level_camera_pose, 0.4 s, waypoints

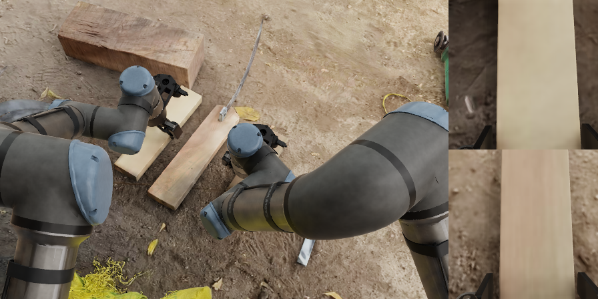R 145 1139 640, 15 96 24, 86 -1 -51, 83. L -107 1140 790, 12 96 24, 86 2 -51, 88. Camera 1160, 6 84 54, 100 -7 0
R536785410515596524586499449083 L473785447512596524586502449088

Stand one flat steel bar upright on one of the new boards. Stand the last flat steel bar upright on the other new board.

R537777409514597522586499449088 L471773444511597520587500452088
